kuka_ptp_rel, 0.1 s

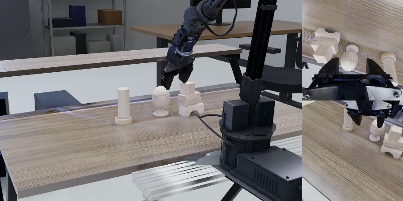R joints -6 -9 42 0 27 -22, 297 -25 112, 52 -5 -86, -21 96 -18, 47. Camera -542 491 345, 85 -45 -28, -47 -88 0

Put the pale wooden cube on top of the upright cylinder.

PTP_REL {A1 -1.57, A2 2.40, A3 -4.96, A4 -0.03, A5 5.94, A6 -1.64}
GRIP(45.8)
